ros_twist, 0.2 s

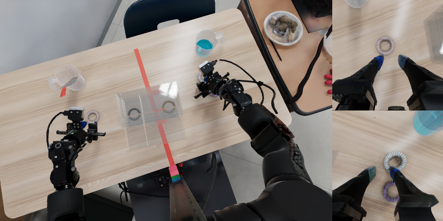R 382 -227 20, 53 18 -83, 33 -94 2, 31. L 333 251 54, 50 -17 -85, -33 -94 -1, 34. Camera 152 -1 768, 20 -6 -98, -29 -96 0

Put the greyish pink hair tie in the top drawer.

right_twist: {linear: {x: 0.011, y: -0.007, z: 0.025}, angular: {x: 0.00, y: -0.01, z: -0.10}}
right_gripper: {position: 0.029}
left_twist: {linear: {x: 0.001, y: -0.001, z: 0.002}, angular: {x: 0.00, y: 0.00, z: 0.00}}
left_gripper: {position: 0.034}
